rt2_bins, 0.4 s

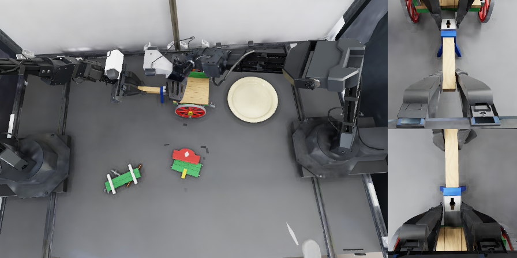R 223 37 68, 5 44 -90, 99 -11 0, 22. L 232 124 64, -8 -79 -60, -100 10 0, 15. Camera -162 -30 810, 31 -1 -95, -6 -100 -1

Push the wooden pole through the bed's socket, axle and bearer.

0 128 128 129 128 128 128 255 128 128 127 128 129 128 255
